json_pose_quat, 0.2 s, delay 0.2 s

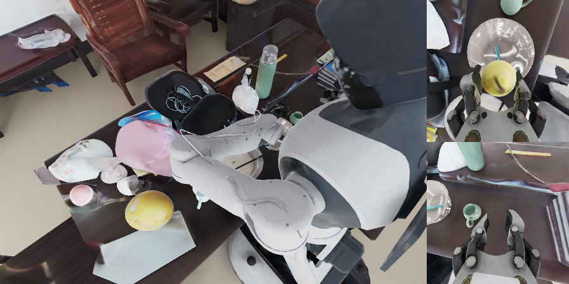R 230 -480 133, 86 14 -50, 17 -99 0, 35. L 252 -150 120, 13 -55 -82, -97 -22 0, 66. Camera 15 410 982, 38 -33 -87, -65 -76 0
{"right": {"position": [0.230, -0.480, 0.133], "rotation": [0.041, -0.862, -0.074, -0.500], "gripper": 0.035}, "left": {"position": [0.252, -0.150, 0.120], "rotation": [0.184, 0.747, -0.595, 0.234], "gripper": 0.066}}

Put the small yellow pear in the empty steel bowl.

{"left": {"position": [0.247, -0.194, 0.095], "rotation": [0.192, 0.732, -0.613, 0.230], "gripper": 0.056}}
